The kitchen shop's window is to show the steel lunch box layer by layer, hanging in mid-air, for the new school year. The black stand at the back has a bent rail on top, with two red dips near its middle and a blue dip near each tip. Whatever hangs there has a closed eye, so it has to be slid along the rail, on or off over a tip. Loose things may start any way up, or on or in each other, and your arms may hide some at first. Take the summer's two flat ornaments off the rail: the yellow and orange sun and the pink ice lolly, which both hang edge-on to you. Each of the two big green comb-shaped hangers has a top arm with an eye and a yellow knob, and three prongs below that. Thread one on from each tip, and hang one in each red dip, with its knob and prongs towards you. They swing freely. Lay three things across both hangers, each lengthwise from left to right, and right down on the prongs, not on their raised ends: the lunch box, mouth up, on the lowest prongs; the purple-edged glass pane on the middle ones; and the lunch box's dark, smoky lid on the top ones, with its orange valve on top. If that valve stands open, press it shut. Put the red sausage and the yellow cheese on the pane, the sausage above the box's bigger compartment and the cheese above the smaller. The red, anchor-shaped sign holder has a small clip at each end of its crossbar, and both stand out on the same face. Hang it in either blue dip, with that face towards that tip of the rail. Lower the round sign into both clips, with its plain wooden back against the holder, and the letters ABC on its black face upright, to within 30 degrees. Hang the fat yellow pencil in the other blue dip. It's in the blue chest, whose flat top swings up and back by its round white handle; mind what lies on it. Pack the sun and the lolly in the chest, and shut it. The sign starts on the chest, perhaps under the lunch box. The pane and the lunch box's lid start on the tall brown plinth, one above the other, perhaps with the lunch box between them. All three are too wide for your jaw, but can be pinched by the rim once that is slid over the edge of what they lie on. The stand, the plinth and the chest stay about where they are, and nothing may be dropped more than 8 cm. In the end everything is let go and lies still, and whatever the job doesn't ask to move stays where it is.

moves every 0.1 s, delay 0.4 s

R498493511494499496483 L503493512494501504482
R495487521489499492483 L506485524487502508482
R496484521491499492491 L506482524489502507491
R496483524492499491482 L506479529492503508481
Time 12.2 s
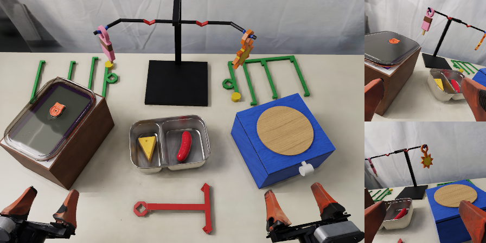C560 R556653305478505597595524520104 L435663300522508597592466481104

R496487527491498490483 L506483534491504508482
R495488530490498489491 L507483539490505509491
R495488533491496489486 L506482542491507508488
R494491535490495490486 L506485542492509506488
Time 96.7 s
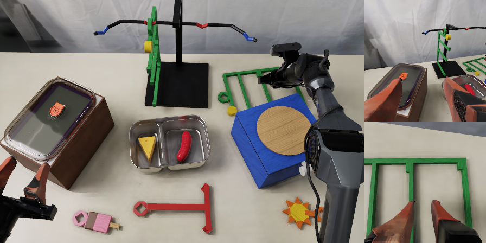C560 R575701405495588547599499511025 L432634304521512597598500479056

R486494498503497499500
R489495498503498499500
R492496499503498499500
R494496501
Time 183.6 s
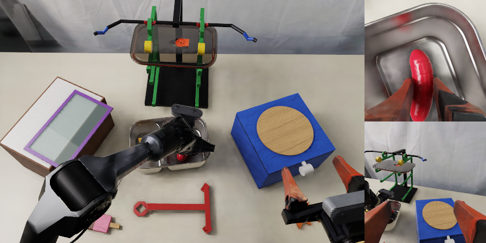C560 R558630308483516597598497518090 L504705349511592539598497479027

L499503498
L498503499
L499503499
L499502499
L499502499
L499502499
L499502499
L499502499
L499502499
L499502499
L499501499
L499501499
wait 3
L498485500
L497469500499499499500
L498459499
L501448500
L503440505504500496500
L504436508506500494500
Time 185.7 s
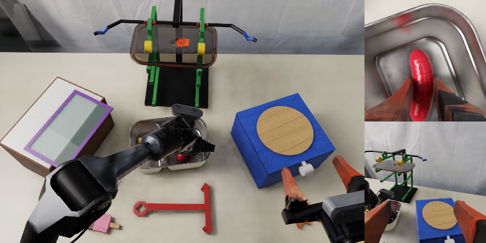C560 R558630308483516597598497518090 L503705349510592538598498478027

L489443510505499495500
L475451511503498496500
L465457512502497497500
L462459511502497497500
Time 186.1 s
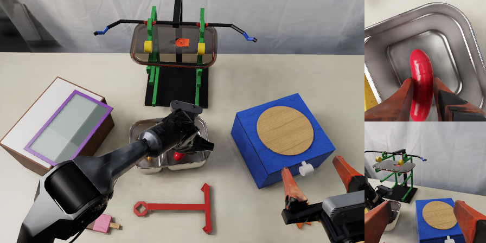C560 R558630308483516597598497518090 L502697346507594533598501479027

L463459510503497497500
L464457509504498496500
L465457509505498496500
L464457508505498496500
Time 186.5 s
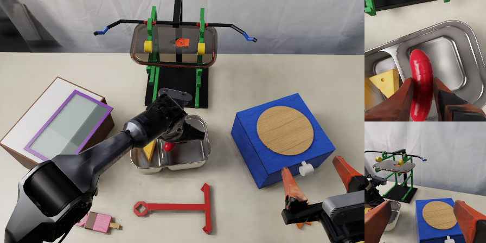C560 R558630308483516597598497518090 L491687349505595532598501481027

L464457508505498496500
L463458506505498496500
L463458505505498496500
L463459504505499497500
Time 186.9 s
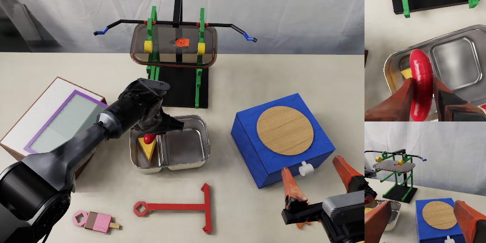C560 R558630308483516597598497518090 L481680350505595531599500483027

L461462504505499497500
L460465504506498497500
L459467504506498497500
L459470505507497497500
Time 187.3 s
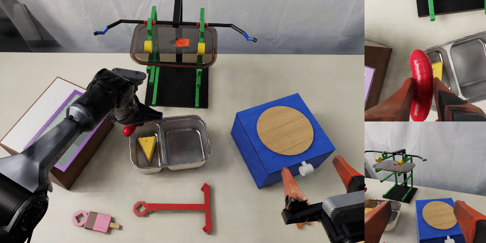C560 R558630308483516597598497518090 L468673351505595531599499486027

L456473506507496498500
L456476506507496498500
L461482506507496498500
L468487505507496498500
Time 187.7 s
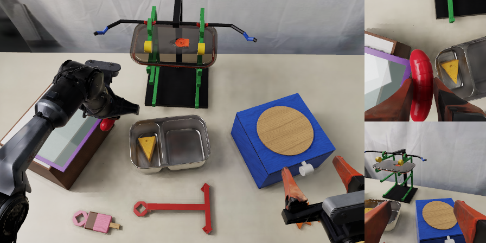C560 R558630308483516597598497518090 L455667352506595532599498487027

L474490505507496499500
L484487506507498499500
L491492505506499499500
L495497504505499499500
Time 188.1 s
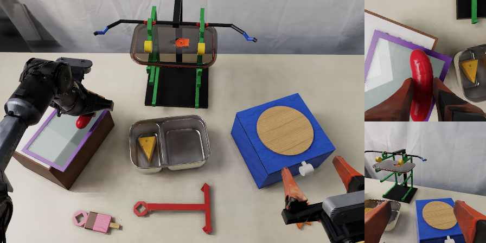C560 R558630308483516597598497518090 L441666352505595531600498492027

L497500504505499499500
L497502504504499500500
L497505504
L497507504
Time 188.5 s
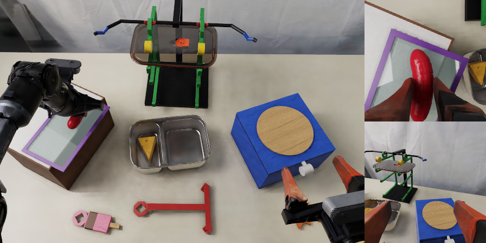C560 R558630308483516597598497518090 L436667353505594533600497494027

L497506503
L497506502
L497503502500499500519
L498500503501499501519
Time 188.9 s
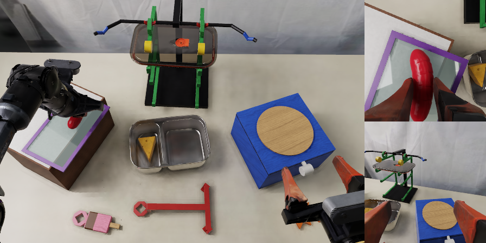C560 R558630308483516597598497518090 L436667353505593537600497494027

L498499503501499501512
L499489505504499500500
L499489505504499500500
L499489505504499500500
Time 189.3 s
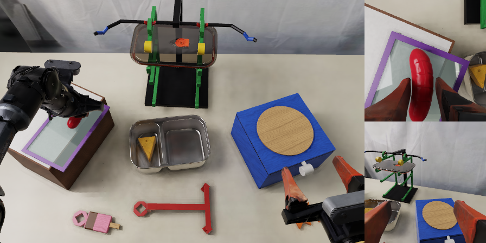C560 R558630308483516597598497518090 L436670353505594534600497494043

L499489505504499500500
L499489505504499500500
L499489504504499500500
L499490504504500500500
L500492503503500500500
L500493502
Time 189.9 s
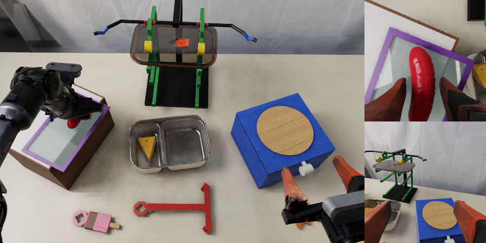C560 R558630308483516597598497518090 L436670353504594534600497494045

L501494502
L500495501
L500497501
hold
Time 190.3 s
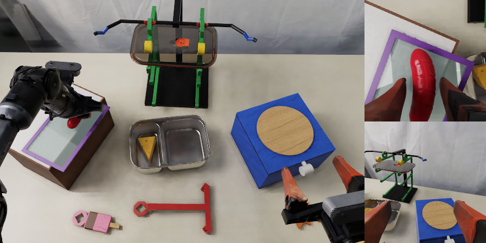C560 R558630308483516597598497518090 L435670354504593535600498495045

hold
hold
hold
L500488495
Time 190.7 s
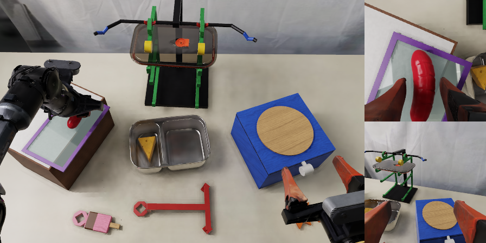C560 R558630308483516597598497518090 L435668354504593537600498495045

L501477491501501500500
L503468486500503500500
L506465483499504499500
L516478485498511500520
L525492489499517501520
L534503490499522501525
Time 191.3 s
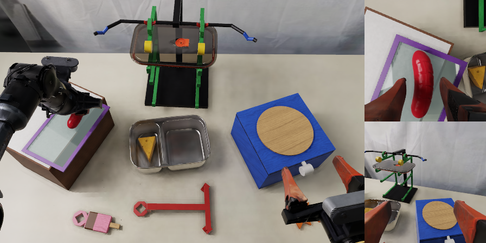C560 R558630308483516597598497518090 L436663353504592539600498494045

L537507491499524501516
L537510491499525501508
L536513490499525500500
L535516490498525500500
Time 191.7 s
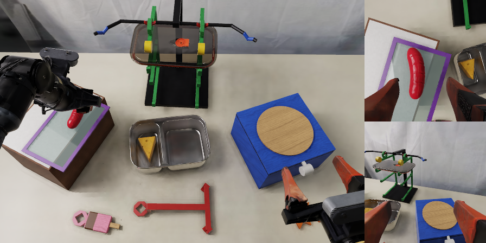C560 R558630308483516597598497518090 L439656351508591540599499483068

L535519489497525501500
L534523490497525501500
L533528490496525501500
L530533491495525501500
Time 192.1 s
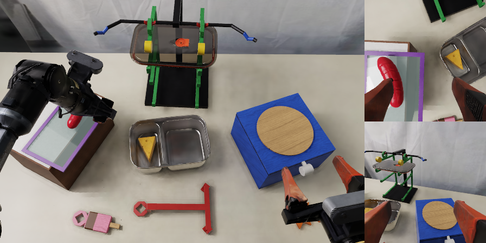C560 R558630308483516597598497518090 L449657349517591537591500458079

L527534492495524502500
L524536494495524502500
L521537496495525502500
L519539497495525502500
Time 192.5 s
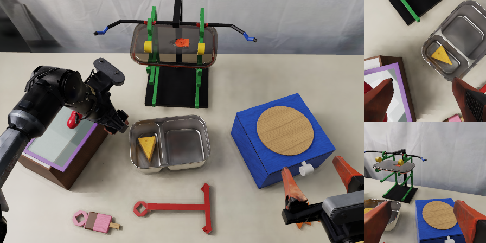C560 R558630308483516597598497518090 L459661348525592531576501435079

L517539497495525502500
L515537497496523502500
L513533497496521502500
L511528498497518501500
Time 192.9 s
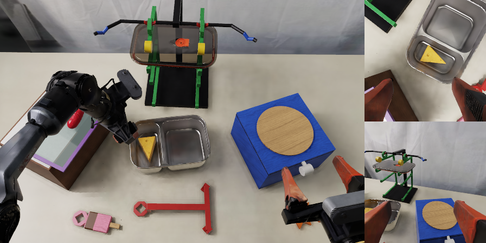C560 R558630308483516597598497518090 L466671348530593520553501415079

L510523497497514500500
L509519496498511500500
L508517495498509500500
L507516495498508500500
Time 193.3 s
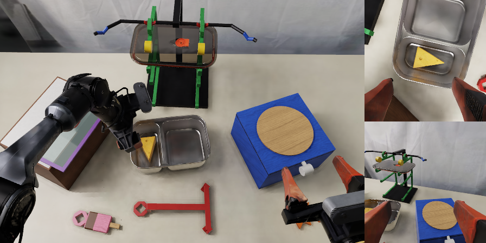C560 R558630308483516597598497518090 L469680349531594511535499406079

L506517494497508500500
L506518493496507500500
L506518492496507500500
L505515493496505500500
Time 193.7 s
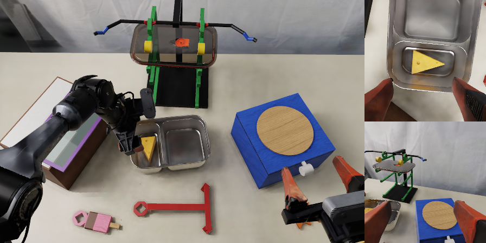C560 R558630308483516597598497518090 L471684350532595508522501403079

L504512493496503500500
L503511493496502499500
L503510493496502499500
L503509493496501500500
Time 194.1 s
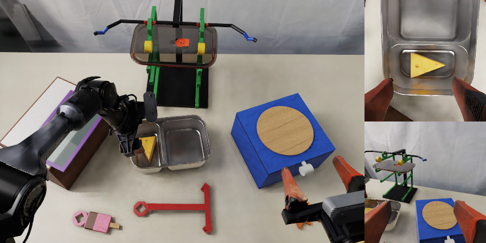C560 R558630308483516597598497518090 L471686350532595506517501401079

L502510493496501500500
L501508494497500500500
L501506495
L501502497
